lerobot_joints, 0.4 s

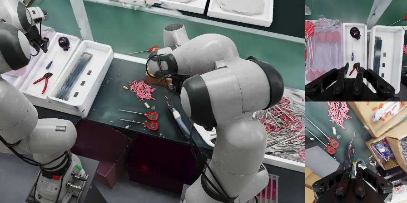R joints 42 11 -14 -129 -5 125 -22, 426 -105 144, -16 -21 -96, 79 -61 1, 14. L joints 17 -4 15 -136 -5 138 36, 444 571 230, 13 0 -99, -2 -100 0, 37. Camera -240 -148 1151, 51 14 -85, 26 -96 0
{"right_j1.pos": 41.5, "right_j2.pos": 10.8, "right_j3.pos": -13.8, "right_j4.pos": -128.5, "right_j5.pos": -5.1, "right_j6.pos": 124.5, "right_j7.pos": -21.5, "right_grip.pos": 16, "left_j1.pos": 17.4, "left_j2.pos": -3.9, "left_j3.pos": 14.8, "left_j4.pos": -135.6, "left_j5.pos": -4.7, "left_j6.pos": 137.7, "left_j7.pos": 35.9, "left_grip.pos": 41}

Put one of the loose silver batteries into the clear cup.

{"right_j1.pos": 37.1, "right_j2.pos": 9.3, "right_j3.pos": -16.6, "right_j4.pos": -138.2, "right_j5.pos": -5.7, "right_j6.pos": 131.9, "right_j7.pos": -20.8, "right_grip.pos": 0, "left_j1.pos": 17.3, "left_j2.pos": -3.9, "left_j3.pos": 15.0, "left_j4.pos": -135.2, "left_j5.pos": -2.5, "left_j6.pos": 136.2, "left_j7.pos": 34.5, "left_grip.pos": 41}
